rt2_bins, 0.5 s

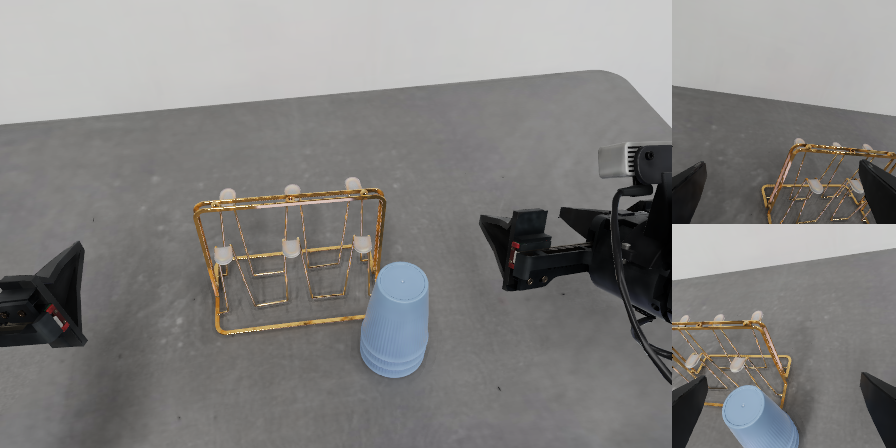R 241 -189 276, 86 27 -44, 17 -95 -25, 90. L 248 234 296, 93 -31 -19, -25 -92 30, 90. Camera -42 35 623, 66 -11 -74, -16 -99 0

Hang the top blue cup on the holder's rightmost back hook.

0 145 164 95 97 188 115 0 128 128 128 128 128 128 0
